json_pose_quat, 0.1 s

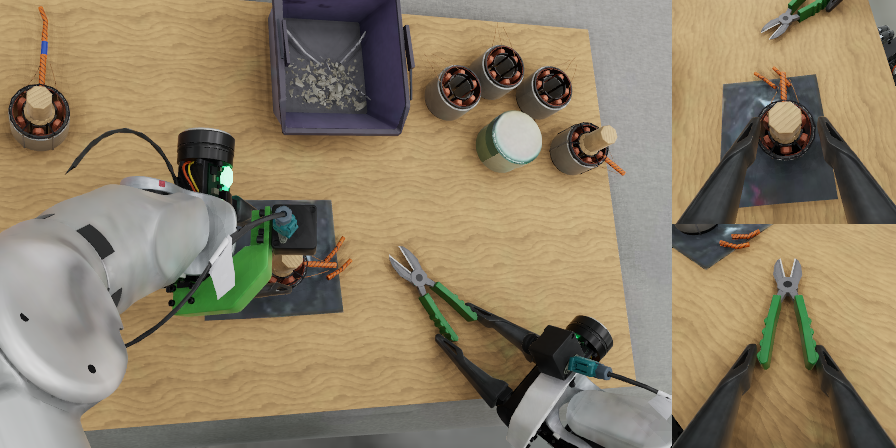R 196 -157 26, 69 55 -47, 62 -78 0, 40. L 256 23 77, -9 -79 -61, -99 11 1, 40. Camera 161 202 712, 18 -33 -93, -10 -94 32
{"right": {"position": [0.196, -0.157, 0.026], "rotation": [0.170, -0.809, -0.281, -0.487], "gripper": 0.040}, "left": {"position": [0.256, 0.023, 0.077], "rotation": [0.331, 0.599, -0.668, 0.292], "gripper": 0.040}}

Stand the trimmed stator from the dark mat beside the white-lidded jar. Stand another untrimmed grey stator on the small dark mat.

{"right": {"position": [0.196, -0.157, 0.027], "gripper": 0.041}, "left": {"position": [0.258, 0.027, 0.084], "rotation": [0.328, 0.600, -0.668, 0.294], "gripper": 0.041}}
